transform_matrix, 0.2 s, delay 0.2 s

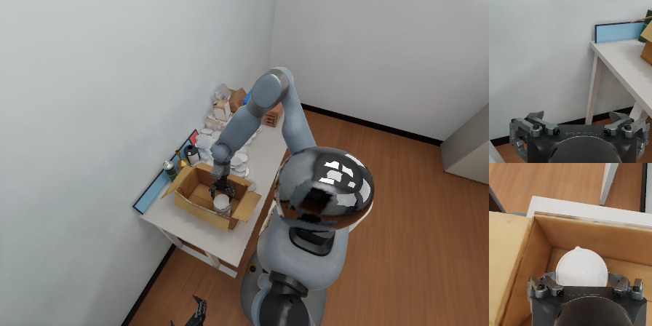R 364 -130 142, -7 33 -94, 99 16 -2, 80. L 306 318 113, 78 -23 -57, -28 -96 1, 103. Camera 78 240 1071, 24 -55 -80, -92 -40 0
right matrix: -0.147 0.986 -0.072 0.364 0.930 0.163 0.329 -0.130 0.336 -0.019 -0.942 0.142; gripper: 0.080
left matrix: 0.553 -0.282 0.784 0.306 -0.156 -0.959 -0.235 0.318 0.818 0.008 -0.575 0.113; gripper: 0.103

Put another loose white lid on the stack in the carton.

right matrix: -0.146 0.986 -0.078 0.363 0.929 0.163 0.332 -0.126 0.340 -0.024 -0.940 0.136; gripper: 0.063
